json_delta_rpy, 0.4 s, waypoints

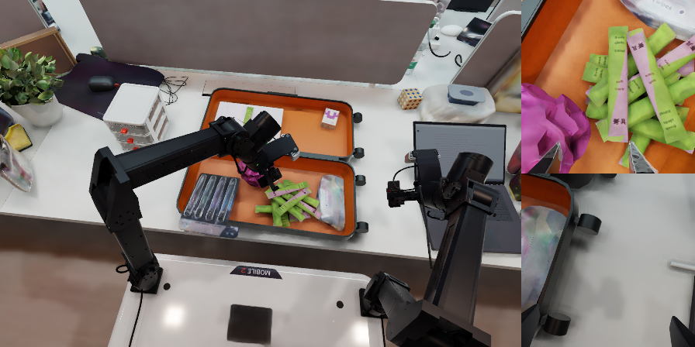R 252 -353 187, 56 10 -83, 17 -99 0, 88. L 290 -4 146, 21 -39 -90, -88 -47 0, 39. Camera -139 -3 842, 52 4 -85, 10 -99 2

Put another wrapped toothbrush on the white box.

{"left": {"position": {"x": -12.9, "y": -3.6, "z": 1.2}, "rotation": {"roll": 0.0, "pitch": 0.5, "yaw": -3.0}, "grip": 0.46}}
